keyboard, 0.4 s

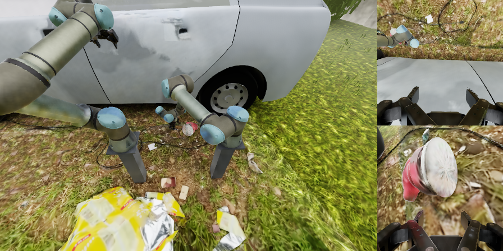R -74 1178 1058, 52 84 11, -34 33 -88, 72. L -446 348 911, -3 89 45, -100 0 -7, 88. Camera 1248, 2 74 67, 100 -3 0

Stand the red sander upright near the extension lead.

R> d38 r8 w46 i1 e6 l1 x1
